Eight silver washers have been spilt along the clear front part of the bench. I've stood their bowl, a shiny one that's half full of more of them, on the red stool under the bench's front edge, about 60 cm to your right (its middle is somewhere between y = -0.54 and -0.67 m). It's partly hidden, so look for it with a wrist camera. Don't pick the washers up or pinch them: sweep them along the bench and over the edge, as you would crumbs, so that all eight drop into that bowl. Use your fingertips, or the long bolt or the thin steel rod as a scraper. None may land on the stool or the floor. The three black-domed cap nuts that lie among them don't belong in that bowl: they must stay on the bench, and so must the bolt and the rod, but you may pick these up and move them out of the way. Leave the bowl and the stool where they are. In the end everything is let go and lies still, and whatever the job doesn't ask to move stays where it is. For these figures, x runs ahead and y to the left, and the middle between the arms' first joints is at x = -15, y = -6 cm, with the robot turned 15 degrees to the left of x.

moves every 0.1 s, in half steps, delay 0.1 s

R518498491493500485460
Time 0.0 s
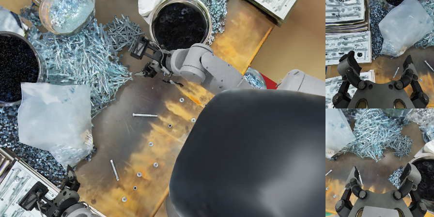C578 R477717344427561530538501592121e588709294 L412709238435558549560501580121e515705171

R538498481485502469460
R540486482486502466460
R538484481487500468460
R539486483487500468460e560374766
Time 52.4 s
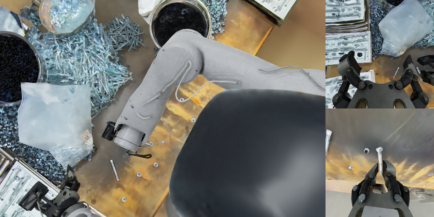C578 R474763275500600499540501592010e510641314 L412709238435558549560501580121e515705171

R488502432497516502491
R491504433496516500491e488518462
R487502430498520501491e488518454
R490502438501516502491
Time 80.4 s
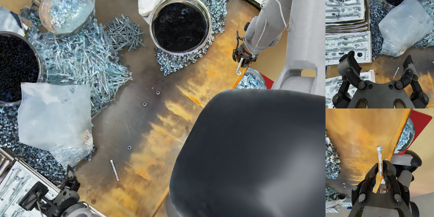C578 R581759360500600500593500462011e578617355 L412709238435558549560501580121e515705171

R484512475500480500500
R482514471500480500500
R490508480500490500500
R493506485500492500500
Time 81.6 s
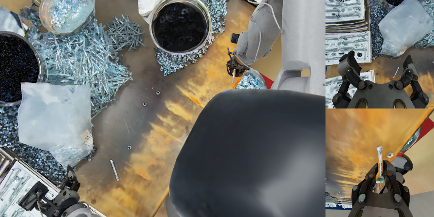C578 R575763351500600500599500485011e573621357 L412709238435558549560501580121e515705171

hold
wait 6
R501520497500496500500
R501540494500492500500
R504536495
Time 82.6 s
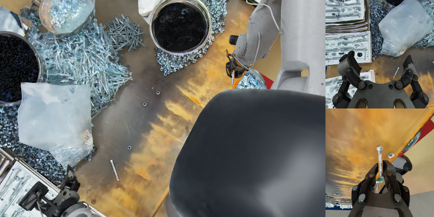C578 R574766350500600500599500488011e573623357 L412709238435558549560501580121e515705171

R505522497
R512510500
R522504501
R538500500
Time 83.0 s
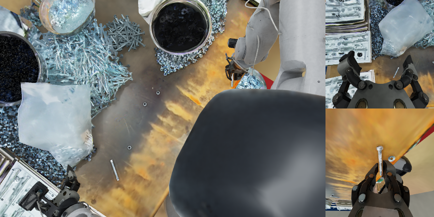C578 R576770349500600499599500489011e574628358 L412709238435558549560501580121e515705171

R548500498
R561500495
R571500493
R556500496
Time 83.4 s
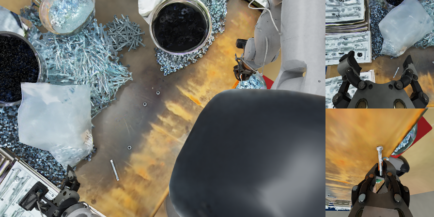C578 R585770349500600499599500490011e576628358 L412709238435558549560501580121e515705171

R527486497
R507472500
R486468511
R467470523
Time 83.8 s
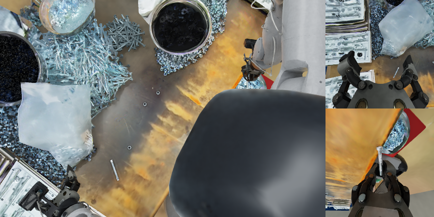C578 R591766348501600499599499489011e576626358 L412709238435558549560501580121e515705171

R457472529
R462476526
R472482520
R465476524
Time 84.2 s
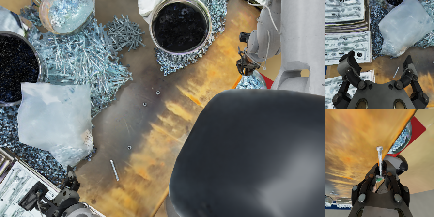C578 R584762352501600499599499489011e572620356 L412709238435558549560501580121e515705171

R455468530
R465478524
R486490511
hold
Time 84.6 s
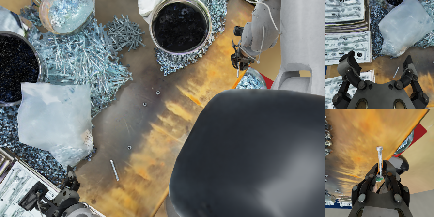C578 R578757356501600499599499489011e569616355 L412709238435558549560501580121e515705171

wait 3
R482520509
R470534516
R469534515
R479530511
